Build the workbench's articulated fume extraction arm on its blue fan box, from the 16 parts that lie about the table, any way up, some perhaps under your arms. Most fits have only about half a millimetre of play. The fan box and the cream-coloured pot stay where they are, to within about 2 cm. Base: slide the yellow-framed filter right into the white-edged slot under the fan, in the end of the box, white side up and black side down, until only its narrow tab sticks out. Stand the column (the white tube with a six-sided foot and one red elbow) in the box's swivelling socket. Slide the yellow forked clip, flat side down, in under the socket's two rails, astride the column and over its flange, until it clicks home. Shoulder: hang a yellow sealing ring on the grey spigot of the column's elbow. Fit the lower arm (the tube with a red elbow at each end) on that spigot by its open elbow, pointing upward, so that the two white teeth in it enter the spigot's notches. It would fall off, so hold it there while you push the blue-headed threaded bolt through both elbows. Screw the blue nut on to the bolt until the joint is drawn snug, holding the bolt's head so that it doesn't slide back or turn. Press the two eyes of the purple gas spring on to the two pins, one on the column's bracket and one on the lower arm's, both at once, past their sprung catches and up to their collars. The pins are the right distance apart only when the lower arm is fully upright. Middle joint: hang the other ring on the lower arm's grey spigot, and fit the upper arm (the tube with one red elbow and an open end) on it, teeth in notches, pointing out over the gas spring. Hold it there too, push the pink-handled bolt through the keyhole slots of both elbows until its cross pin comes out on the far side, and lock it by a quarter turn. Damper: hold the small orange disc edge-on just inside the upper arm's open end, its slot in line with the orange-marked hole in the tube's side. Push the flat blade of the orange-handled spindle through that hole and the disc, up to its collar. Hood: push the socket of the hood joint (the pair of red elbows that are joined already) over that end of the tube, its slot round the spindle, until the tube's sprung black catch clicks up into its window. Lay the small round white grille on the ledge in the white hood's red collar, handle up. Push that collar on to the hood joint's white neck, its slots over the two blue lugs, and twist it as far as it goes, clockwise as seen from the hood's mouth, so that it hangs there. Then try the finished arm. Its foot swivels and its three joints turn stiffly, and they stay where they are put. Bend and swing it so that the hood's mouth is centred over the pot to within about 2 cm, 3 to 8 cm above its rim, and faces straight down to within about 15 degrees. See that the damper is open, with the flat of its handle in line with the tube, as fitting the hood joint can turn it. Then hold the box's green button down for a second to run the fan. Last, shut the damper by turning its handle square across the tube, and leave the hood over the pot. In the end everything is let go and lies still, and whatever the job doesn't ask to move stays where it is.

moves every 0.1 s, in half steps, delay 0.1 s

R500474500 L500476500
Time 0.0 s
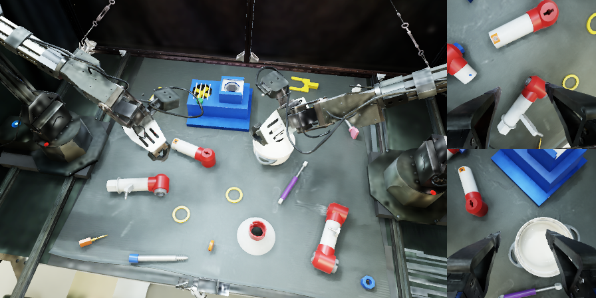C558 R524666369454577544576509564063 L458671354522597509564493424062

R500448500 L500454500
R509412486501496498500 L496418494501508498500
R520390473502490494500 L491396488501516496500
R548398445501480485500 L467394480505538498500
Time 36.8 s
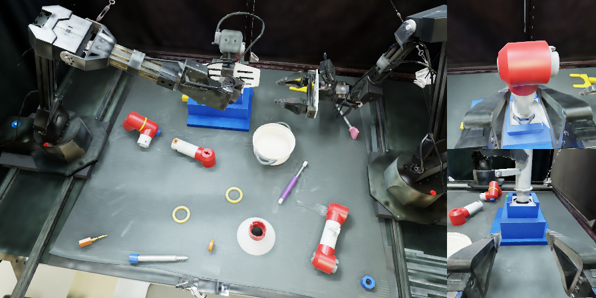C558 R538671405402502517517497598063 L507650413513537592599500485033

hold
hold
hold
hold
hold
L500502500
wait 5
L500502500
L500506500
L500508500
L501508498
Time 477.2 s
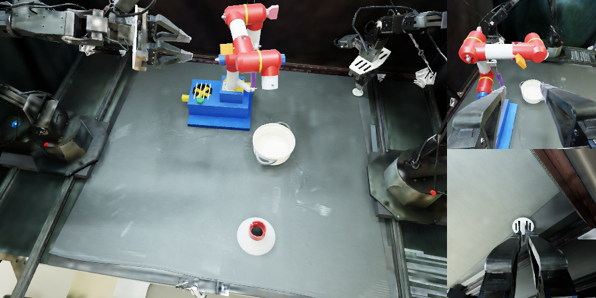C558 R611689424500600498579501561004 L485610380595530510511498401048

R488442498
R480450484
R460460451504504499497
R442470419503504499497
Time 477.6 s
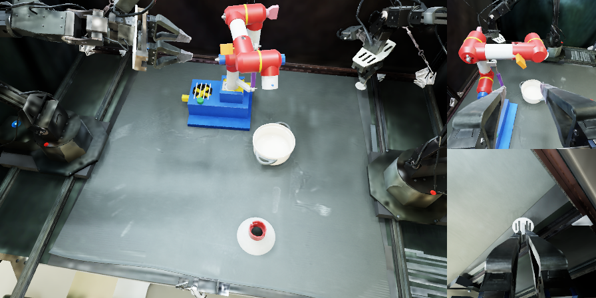C558 R609681421500600499581500559004 L485610380595530510511498401048

R436480394502504501497
R440486383502504501497
R439490380502506501497
R434496382502506501497
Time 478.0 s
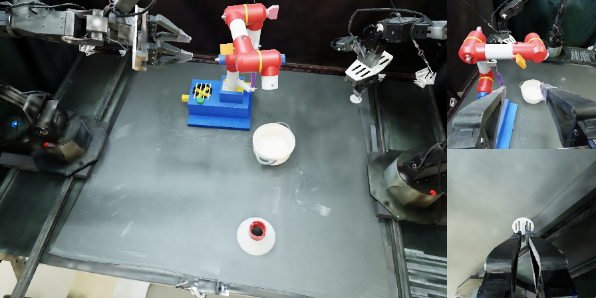C558 R598678401501600500584500555004 L485610380595530510511498401048

R427498395502508501497
R425498407500508500497
R423496419500508500497
R425498424500508500497
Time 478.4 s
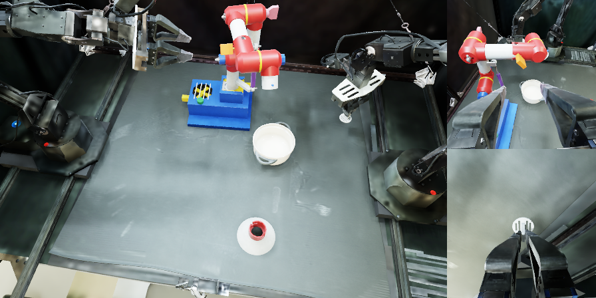C558 R585677384500600500587500549004 L485610380595530510511498401048

R425496426500508500497
R425494426500508500497
R426492422500506500497
R426490422500506500497
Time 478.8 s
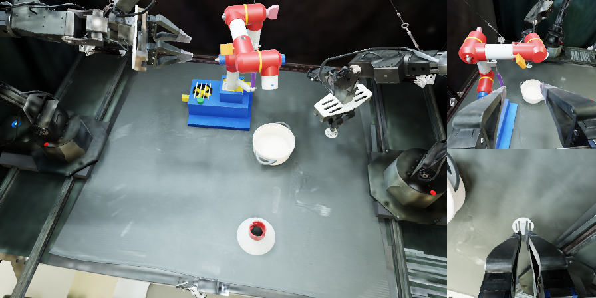C558 R574676372501600500590499543004 L485610380595530510511498401048

R425484420502508501497
R426484416502508501497
R426484409502506501497
R425482407502506501497
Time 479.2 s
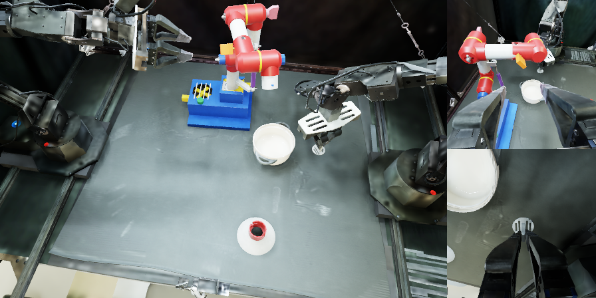C558 R562674357501600500593499536004 L485610380595530510511498401048

R424482404500508500497
R422480404499506502497
R416482404501506503497
R408482403501506503497
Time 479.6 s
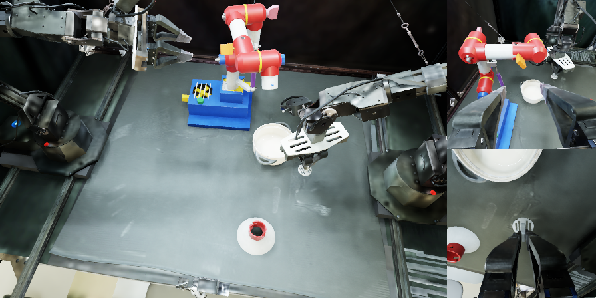C558 R549672341501600500596499529004 L485610380595530510511498401048

R399486404
R396488405499502502497
R399492402501504503497
R406494396501504503497
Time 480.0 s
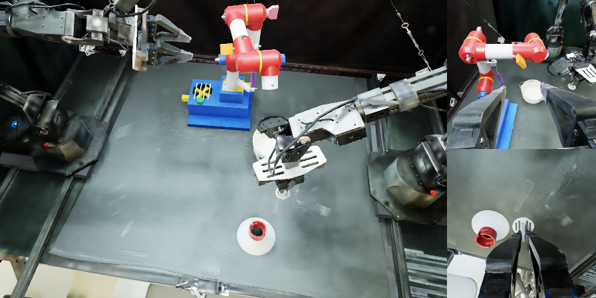C558 R533670324501600500597499525004 L485610380595530510511498401048

R425504402
R440512414499502502497
R462522448
R480530474
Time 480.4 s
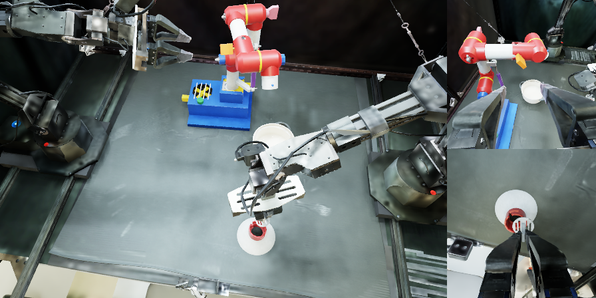C558 R521673309502600500597498523004 L485610380595530510511498401048

R489518490
R492506493
R498500495
R499500496
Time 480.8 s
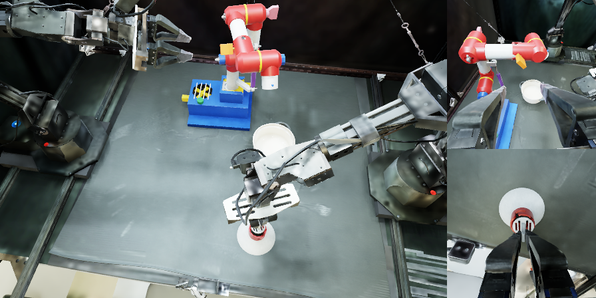C558 R519676308501600500597499522004 L485610380595530510511498401048

R499500496
R499498496
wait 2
R499498497
hold
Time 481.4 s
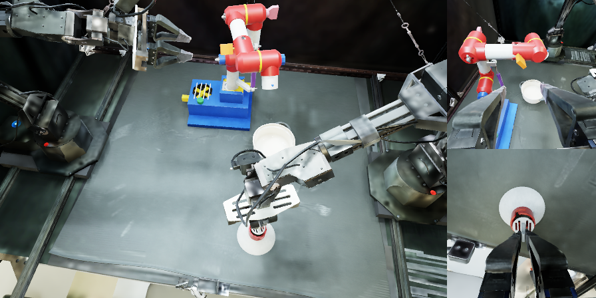C558 R519676307501600500597499522004 L485610380595530510511498401048

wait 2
R500500500
R500504500
R500506500
R500506500
R500506500
R502506501
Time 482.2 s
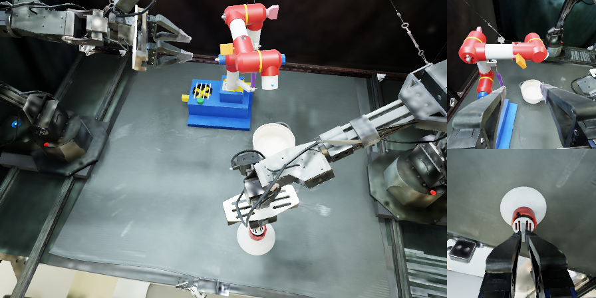C558 R519676307500600499597500522004 L485610380595530510511498401048

R502504501
R502504501
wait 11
R500500500
hold
hold
hold
hold
hold
hold
hold
hold
R500502500
R500506500
R500506500
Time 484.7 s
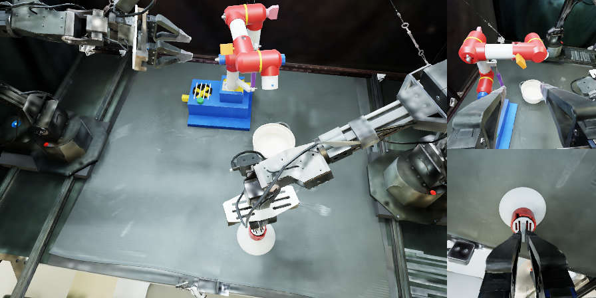C558 R519677307501600500597499522004 L485610380595530510511498401048

R500506500
R500506500
R500508500
R500510500
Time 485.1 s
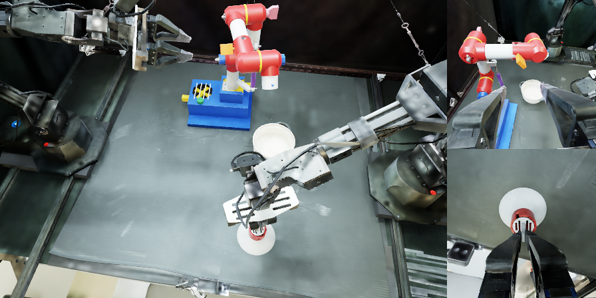C558 R519678307501600500597500522004 L485610380595530510511498401048

R498508499
R500504500
R500504500
hold
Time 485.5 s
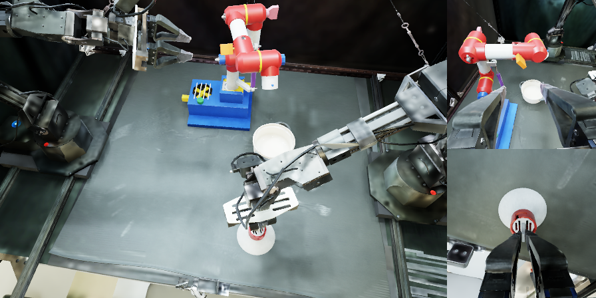C558 R519679307501600500597499522004 L485610380595530510511498401048

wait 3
R500508500
R500514500
R500514500
R498512499
R498514499
